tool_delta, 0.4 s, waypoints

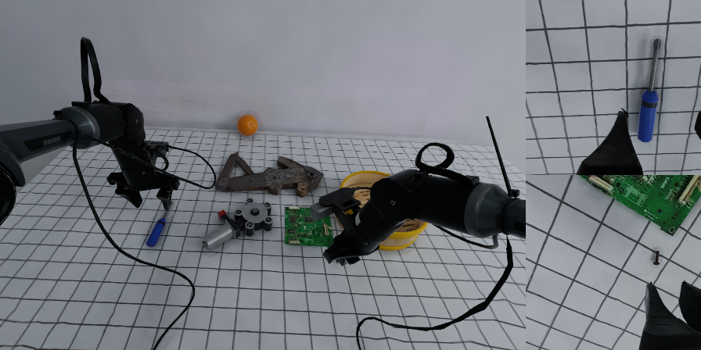R 190 450 253, 0 99 12, 89 -5 46, 22. L -239 434 367, 0 100 3, 100 1 -7, 63. Camera 512, 3 68 74, 100 -4 0

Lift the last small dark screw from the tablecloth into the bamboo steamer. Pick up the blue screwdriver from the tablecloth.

R497502507499498498501 L499504508499495501499
